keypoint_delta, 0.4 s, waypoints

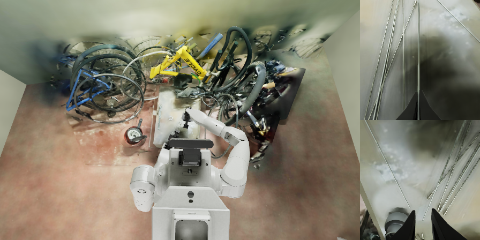R 73 1464 482, -2 100 -1, -98 -2 20, 18. L -18 1503 342, 34 72 60, 88 -2 -47, 2. Camera 1557, 0 95 31, 100 0 0

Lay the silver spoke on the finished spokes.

R534527490508500512498500491 L448517528506503490516502489
